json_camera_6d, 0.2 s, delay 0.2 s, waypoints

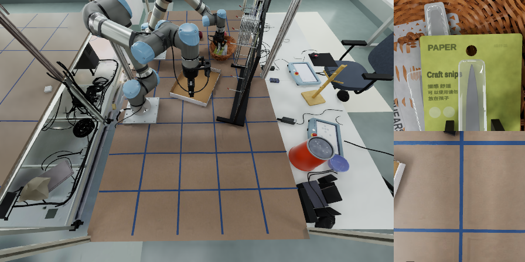R -27 -222 855, 1 48 88, 2 88 -48, 88. L 220 -817 1543, 6 46 89, -94 -29 21, 31. Camera 997, -1 -48 -87
{"right": {"position": [-0.027, -0.222, 0.855], "rotation": [1.000, -0.021, -0.005, 0.016, 0.876, -0.481], "gripper": 0.088}, "left": {"position": [0.220, -0.817, 1.543], "rotation": [-0.350, 0.840, -0.414, -0.935, -0.288, 0.207], "gripper": 0.031}}

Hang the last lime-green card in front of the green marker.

{"right": {"position": [-0.027, -0.222, 0.855], "rotation": [1.000, -0.019, -0.003, 0.015, 0.877, -0.480], "gripper": 0.088}, "left": {"position": [0.220, -0.815, 1.545], "rotation": [-0.352, 0.839, -0.415, -0.934, -0.288, 0.212], "gripper": 0.032}}
